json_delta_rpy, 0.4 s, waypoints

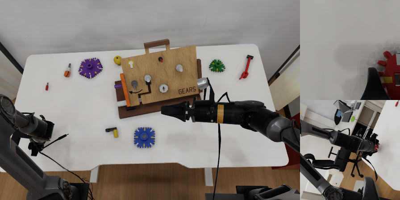R 234 -24 320, 13 97 -20, 39 -23 -89, 39. L 210 530 30, 3 58 -81, 100 -5 0, 43. Camera 14 -10 873, 41 6 -91, 2 -100 -6

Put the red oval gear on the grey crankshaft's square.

{"right": {"position": {"x": 0.3, "y": -0.3, "z": 0.4}, "rotation": {"roll": 0.2, "pitch": -0.3, "yaw": 0.0}, "grip": 0.40}, "left": {"position": {"x": 28.7, "y": -36.5, "z": 32.2}, "rotation": {"roll": -7.7, "pitch": -6.0, "yaw": -0.5}, "grip": 0.00}}
